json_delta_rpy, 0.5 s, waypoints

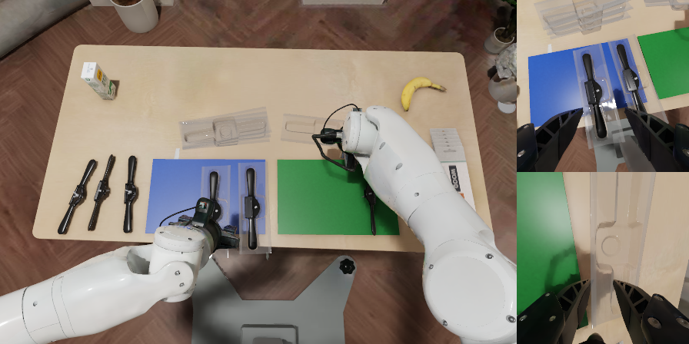R 632 -168 58, 32 -3 -95, 95 -4 32, 31. L 387 154 100, 36 -7 -93, -16 -99 2, 64. Camera 293 32 854, 29 3 -96, 7 -100 -1

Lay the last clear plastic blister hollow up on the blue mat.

{"right": {"position": {"x": -28.1, "y": 20.1, "z": 41.4}, "rotation": {"roll": 0.2, "pitch": -0.3, "yaw": -0.1}, "grip": 0.34}, "left": {"position": {"x": 18.6, "y": -18.9, "z": 35.0}, "rotation": {"roll": -1.0, "pitch": -2.1, "yaw": -20.2}, "grip": 0.81}}
